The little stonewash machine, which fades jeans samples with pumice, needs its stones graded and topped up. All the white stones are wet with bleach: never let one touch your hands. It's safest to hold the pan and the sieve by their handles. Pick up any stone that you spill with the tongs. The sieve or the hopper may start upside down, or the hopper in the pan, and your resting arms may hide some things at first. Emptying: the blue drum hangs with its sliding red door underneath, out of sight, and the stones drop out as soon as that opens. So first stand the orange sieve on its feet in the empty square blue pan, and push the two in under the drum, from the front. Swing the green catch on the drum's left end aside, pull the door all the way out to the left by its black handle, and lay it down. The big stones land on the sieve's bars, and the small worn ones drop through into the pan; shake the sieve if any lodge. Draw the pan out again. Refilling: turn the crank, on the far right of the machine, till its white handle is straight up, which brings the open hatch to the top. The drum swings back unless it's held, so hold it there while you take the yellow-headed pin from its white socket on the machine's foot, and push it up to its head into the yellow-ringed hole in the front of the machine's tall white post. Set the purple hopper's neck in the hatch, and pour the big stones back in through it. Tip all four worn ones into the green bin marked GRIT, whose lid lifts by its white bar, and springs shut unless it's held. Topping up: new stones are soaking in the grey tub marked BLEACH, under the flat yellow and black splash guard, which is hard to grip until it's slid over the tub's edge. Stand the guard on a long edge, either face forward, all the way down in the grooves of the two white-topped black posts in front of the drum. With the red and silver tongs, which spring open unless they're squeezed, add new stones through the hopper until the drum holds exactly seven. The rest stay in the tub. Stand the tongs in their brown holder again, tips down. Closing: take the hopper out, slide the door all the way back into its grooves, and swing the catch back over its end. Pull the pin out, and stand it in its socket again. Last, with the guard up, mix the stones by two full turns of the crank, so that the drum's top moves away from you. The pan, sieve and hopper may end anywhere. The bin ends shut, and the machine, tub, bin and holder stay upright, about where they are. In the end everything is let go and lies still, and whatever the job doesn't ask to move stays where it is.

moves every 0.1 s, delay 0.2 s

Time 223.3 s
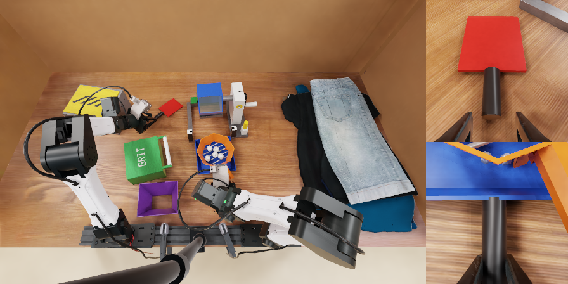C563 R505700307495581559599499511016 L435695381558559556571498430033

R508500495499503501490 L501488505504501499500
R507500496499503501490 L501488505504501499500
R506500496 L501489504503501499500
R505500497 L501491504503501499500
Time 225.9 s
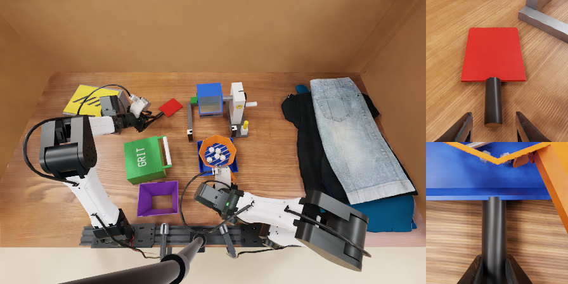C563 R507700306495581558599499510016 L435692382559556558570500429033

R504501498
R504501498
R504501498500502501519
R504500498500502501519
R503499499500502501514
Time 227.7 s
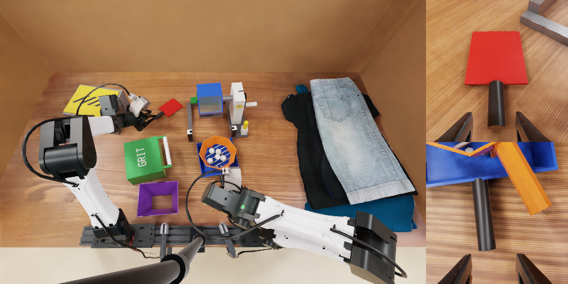C563 R514688301493586551600508501033 L436688382558555560572501430033

R495469526503502515505 L526504475493493501500
R497467530504503517505 L525506473492491501500
R499464536504504519500 L530503469492490501500
R496466529506501515500 L522503477494492501500
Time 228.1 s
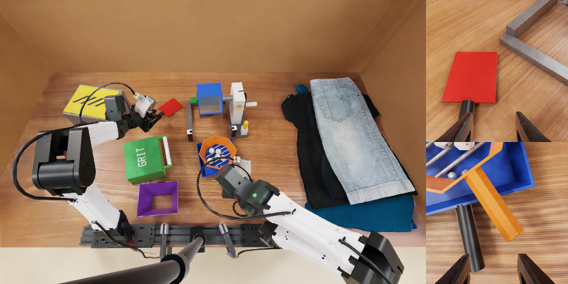C563 R518686307488588546598519490037 L446682375555555562574501433033

R496467529506500515500 L520504479493491502500
R499468531505502515500 L523507476492489502500
R503466536505504516500 L530505471492489502500
R499468531506502513500 L521508477493490502500
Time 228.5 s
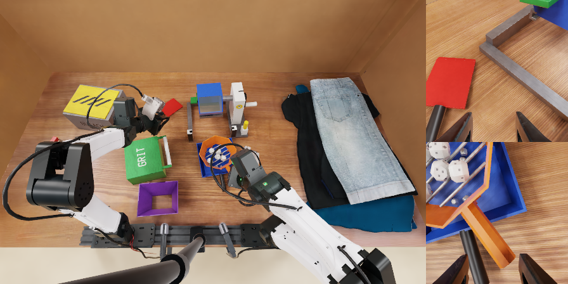C563 R522683314478587544593532481037 L458676368551556565578500437033

R500468531507502513505 L518510480492489503500
R503468534506503514505 L521513478491488504500
R507466539506505515500 L529510475492488504500
R503468533507503512500 L519509481494489503500
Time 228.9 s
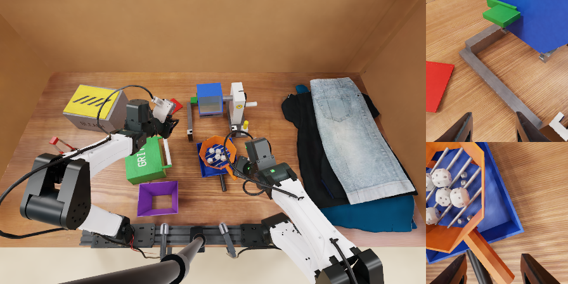C563 R524681319471586541588541475042 L466673363548559565581499442033

R503468533508502511500 L516510485494488503500
R507469535507504512500 L520510485494487504500
R511468540506506513500 L529505485495487504500
R507470534508504510500 L522499492498489503500
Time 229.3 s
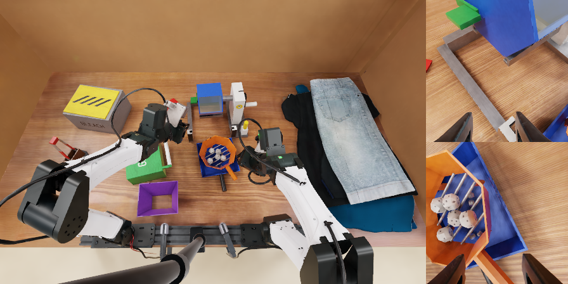C563 R527679327462584540579552466042 L478673355542564564585497447033

R507470534508504510500 L521496498499487502500
R510471535507505510500 L524501496498487503500
R514471540506506511500 L534502494497487504500
R511472533507505509500 L524509497497489504500
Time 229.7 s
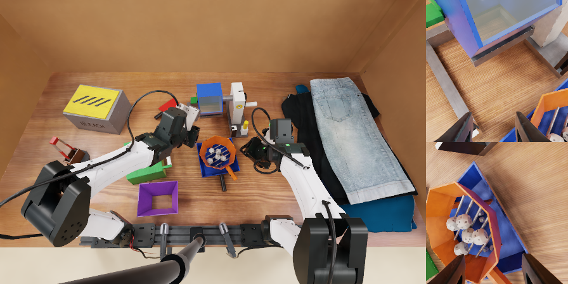C563 R530677333456581540571558460042 L487669352538564567588497453033

R511472533507505509506 L523511499497488505500
R512472535506506510506 L526512499497487505500
R516473540505508511500 L535510498498488505500
R512475533505506509500 L525511499499489504500
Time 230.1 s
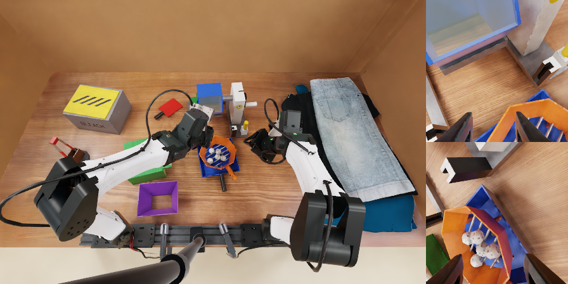C563 R534676340450577540562564455047 L498667350532567567591497459033

R513475533505506509500 L524512501499489504500
R515474535504507510500 L528513502498488505500
R518475539503509511500 L537513501498488505500
R514476531504507509500 L527514500499490505500
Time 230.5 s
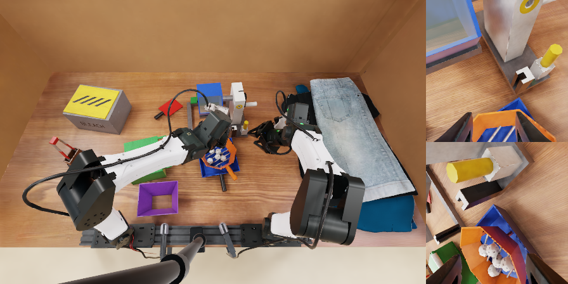C563 R537674347444572541551569449047 L509666349527568568594497466033

R515476532504507509500 L527514502500490504500
R517475536504508510500 L529515503499489505500
R521475541503509511500 L538516503499489505500
R516477532504507509500 L528518501500491505500
